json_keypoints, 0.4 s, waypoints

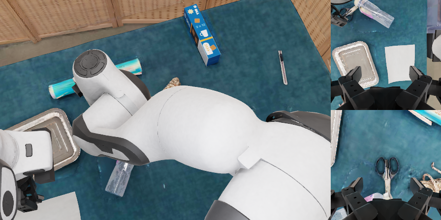R 496 80 89, -1 0 -100, 51 -86 -1, 85. L 325 243 303, -2 -1 -100, -100 3 2, 85. Camera 169 3 995, 33 -8 -94, -23 -97 0
{"right": {"points": [497.5, 79.8, 208.6, 469.5, 125.3, 89.0, 522.9, 34.9, 88.2]}, "left": {"points": [327.6, 244.4, 422.8, 272.9, 244.9, 303.9, 377.7, 241.8, 301.9]}}

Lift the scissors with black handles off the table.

{"right": {"points": [502.5, 80.9, 205.2, 474.5, 124.6, 85.0, 530.2, 35.6, 85.5]}}
